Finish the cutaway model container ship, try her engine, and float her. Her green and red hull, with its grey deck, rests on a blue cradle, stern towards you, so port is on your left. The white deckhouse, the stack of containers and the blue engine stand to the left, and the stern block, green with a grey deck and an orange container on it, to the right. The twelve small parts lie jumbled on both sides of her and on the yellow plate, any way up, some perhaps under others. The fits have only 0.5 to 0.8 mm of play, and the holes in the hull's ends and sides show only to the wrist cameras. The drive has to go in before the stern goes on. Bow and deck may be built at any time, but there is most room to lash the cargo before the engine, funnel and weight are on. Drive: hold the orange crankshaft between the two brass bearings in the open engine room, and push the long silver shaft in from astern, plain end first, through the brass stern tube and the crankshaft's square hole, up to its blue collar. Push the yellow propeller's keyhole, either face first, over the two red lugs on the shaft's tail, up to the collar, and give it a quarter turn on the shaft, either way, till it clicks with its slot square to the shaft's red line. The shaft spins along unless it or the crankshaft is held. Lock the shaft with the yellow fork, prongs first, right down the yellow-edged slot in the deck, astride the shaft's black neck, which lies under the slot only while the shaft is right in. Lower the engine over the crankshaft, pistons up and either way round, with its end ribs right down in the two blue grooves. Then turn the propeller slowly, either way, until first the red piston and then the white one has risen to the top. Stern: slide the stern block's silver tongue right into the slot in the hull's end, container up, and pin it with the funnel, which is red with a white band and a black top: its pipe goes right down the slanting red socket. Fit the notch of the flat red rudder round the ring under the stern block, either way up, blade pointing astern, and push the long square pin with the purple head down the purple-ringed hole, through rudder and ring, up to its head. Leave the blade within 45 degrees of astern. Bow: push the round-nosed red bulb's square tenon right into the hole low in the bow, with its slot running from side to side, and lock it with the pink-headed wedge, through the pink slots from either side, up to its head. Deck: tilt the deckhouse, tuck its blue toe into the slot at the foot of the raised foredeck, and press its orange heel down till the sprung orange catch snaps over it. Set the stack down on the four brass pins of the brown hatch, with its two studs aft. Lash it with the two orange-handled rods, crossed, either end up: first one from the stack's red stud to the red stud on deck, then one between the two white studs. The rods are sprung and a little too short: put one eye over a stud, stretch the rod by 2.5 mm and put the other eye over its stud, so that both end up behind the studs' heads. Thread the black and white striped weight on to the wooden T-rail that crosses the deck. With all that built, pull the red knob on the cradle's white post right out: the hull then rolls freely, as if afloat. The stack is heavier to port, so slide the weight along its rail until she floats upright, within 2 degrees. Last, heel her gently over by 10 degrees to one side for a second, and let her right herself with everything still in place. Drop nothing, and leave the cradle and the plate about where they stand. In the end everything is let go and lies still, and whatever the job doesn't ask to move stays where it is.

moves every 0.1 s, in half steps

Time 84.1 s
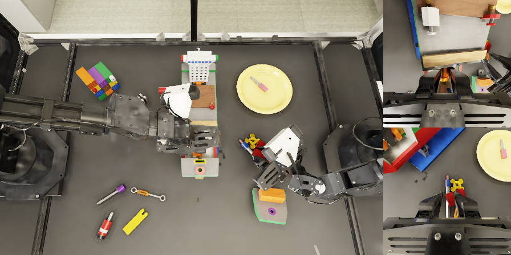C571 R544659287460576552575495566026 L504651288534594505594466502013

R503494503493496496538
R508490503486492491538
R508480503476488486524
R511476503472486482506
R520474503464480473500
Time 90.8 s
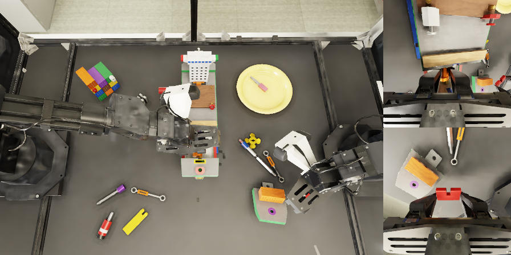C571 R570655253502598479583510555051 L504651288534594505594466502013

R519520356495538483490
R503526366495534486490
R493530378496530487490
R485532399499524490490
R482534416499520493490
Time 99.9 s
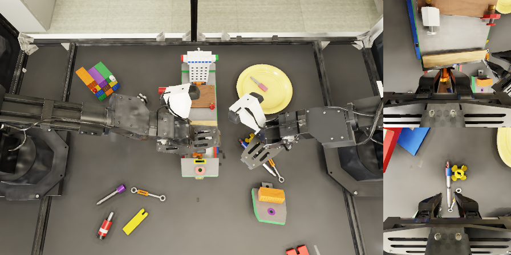C571 R545659286499600500575501566026 L504651288534594505594466502013

R491544505
R496536501
R500526500
R497516500
R500512500
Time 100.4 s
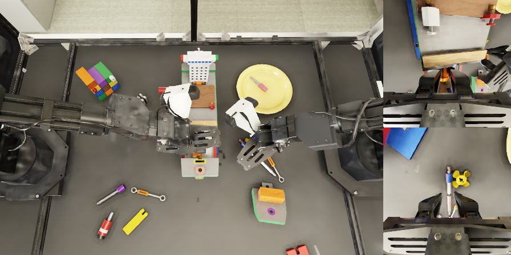C571 R544665286499600500574501567026 L504651288534594505594466502013

R500510500
R500508500
R500504500
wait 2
R500500500
hold
R500502500
hold
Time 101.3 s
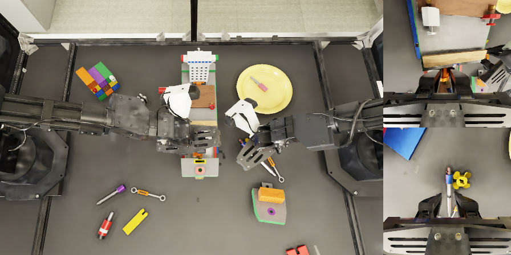C571 R544667286499600500574501567026 L504651288534594505594466502013

R500504500
R500506500
R501508499
R500508500
R500510500
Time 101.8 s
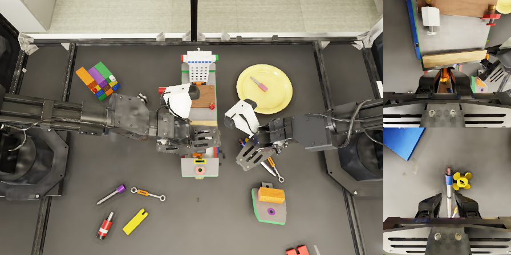C571 R544668286499600500574501567026 L504651288534594505594466502013

R500506500
hold
hold
hold
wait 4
R500500500500500500474
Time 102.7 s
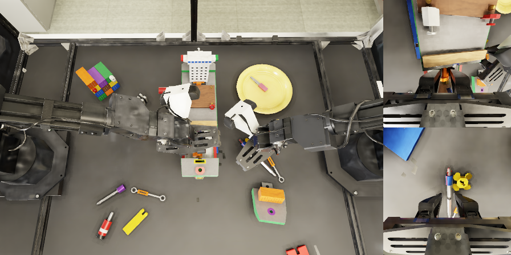C571 R544669286499600500574501567020 L504651288534594505594466502013

R500500500500500500474
R499500499501500501487
R500500500500500500493
R500500500500500500493
R500500500500498500493
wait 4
R493476496500494503493
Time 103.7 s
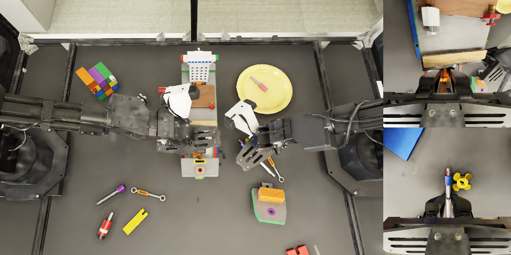C571 R545669287499600501574500567008 L504651288534594505594466502013

R486452491501488507493
R489430483500466508493
R494420473500446508493
R499418460500422506493
R499420452500404506493
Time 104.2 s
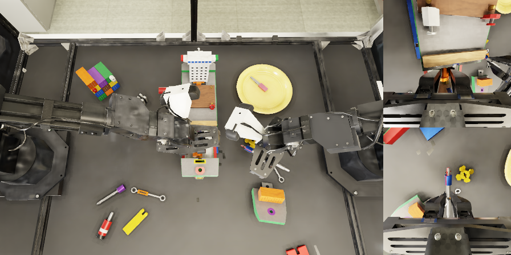C571 R547657283498600500542500591008 L504651288534594505594466502013

R486430442500394506493
R477442434500390506493
R471462425500388503493
R467478421499388501493
R462492415499388501493
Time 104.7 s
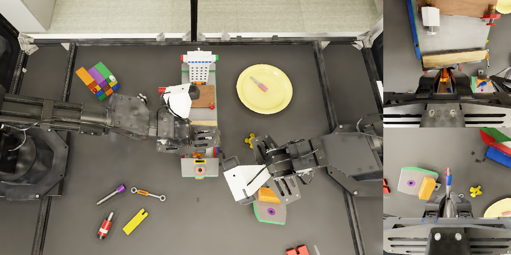C571 R544649270499600500455500589008 L504651288534594505594466502013

R459498412499388501493
R451508406498388504493
R447518402497388503493
R441532402497396503493
R435542402496402504493
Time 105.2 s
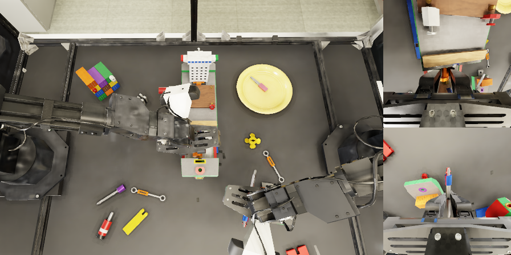C571 R534655252500600499402500521008 L504651288534594505594466502013

R441546413497420506493
R446544425497434506493
R461542449497456503493
R474538469499472501493
R484524482499488501493
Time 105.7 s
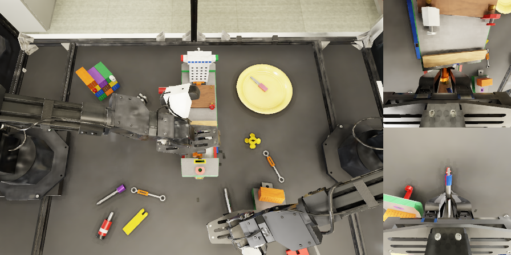C571 R526667242500600500402500480008 L504651288534594505594466502013

R486510485499494501493
R488502487
R488498487
R492498488
R496498490
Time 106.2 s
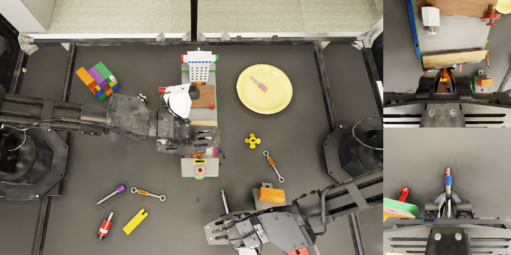C571 R525669241500600500402500478008 L504651288534594505594466502013

R496498490
R496498490
R496498490
R496496490
R496498490
R496498490
R496498490
R496498490
R499496496499500501514
R500496500500500500512
R499496501500500500509
R500496500
R499480496
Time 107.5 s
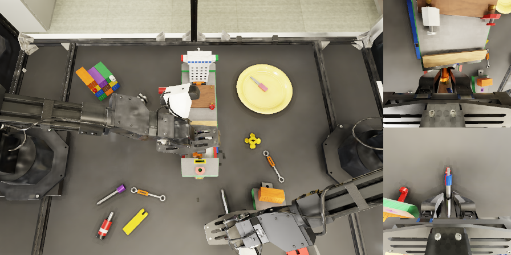C571 R525669241500600500402500478019 L504651288534594505594466502013

R496464493497502503500
R495450489498508504511
R489432483498516507511
R488430478504538507507
R490432471507552507500
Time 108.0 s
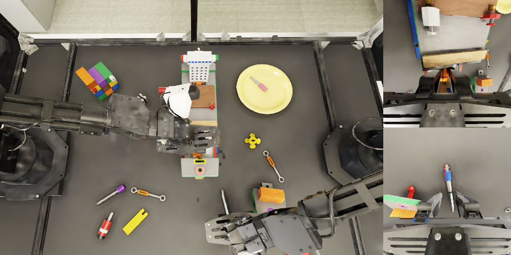C571 R525663241502600504400502495029 L504651288534594505594466502013

R495442466514574506500
R497448467520588506500
R498454463522598512500
R498462466525600515500
R498466466525598523500
